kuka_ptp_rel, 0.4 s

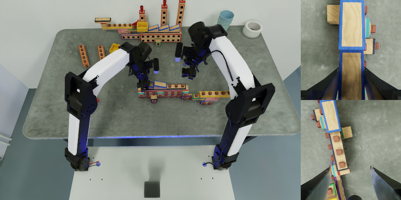R joints 18 105 107 -78 -12 -61, 368 -154 193, 14 27 -95, 98 -20 9, 53. L joints -35 121 110 -68 11 53, 355 16 101, 1 -26 -97, -100 -2 0, 31. Camera -125 -9 823, 48 1 -88, -1 -100 -1

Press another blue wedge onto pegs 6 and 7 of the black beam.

R: GRIP(54.0)
L: PTP_REL {A1 -0.04, A2 0.57, A3 -1.16, A4 0.14, A5 -0.71, A6 -0.03}
L: GRIP(0.0)
